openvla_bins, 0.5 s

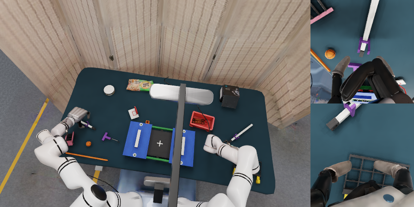R 524 292 1134, 16 24 96, 98 7 -18, 37, tips 13 93 123, 5 127 152, -8 77 94, -25 82 78, -43 75 77. L -441 118 1205, 36 60 72, 29 -80 52, 56, tips 23 88 127, 44 135 145, 34 76 79, 51 74 70, 61 80 51. Camera 1205, 2 -46 -89

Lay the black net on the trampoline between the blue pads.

107 174 121 115 124 165 107 128 128 128 128 128 128 128 128 128 128 128 128 128 128 128 128 128 128 128 128 128 160 128 128 128 128 128 128 128 128 128 128 128 128 128 128 128
